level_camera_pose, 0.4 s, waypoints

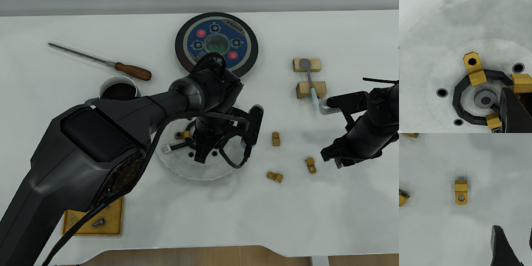R 306 795 302, 0 100 -1, 96 0 29, 30. L 34 799 338, -2 100 -2, -30 -2 -95, 15. Camera 863, 2 91 41, 100 -2 0
R576699326500600499596500529030 L508700334498600498470498405015

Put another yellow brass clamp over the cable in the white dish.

R576699326500600499596500529031 L503698343499600499440498420000
